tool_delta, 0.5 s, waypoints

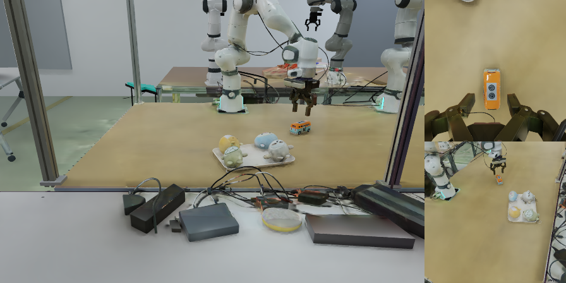R 454 447 1538, -1 100 0, -58 -1 81, 65. Camera 550, 0 36 93, 100 0 0

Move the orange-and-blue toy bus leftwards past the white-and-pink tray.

done
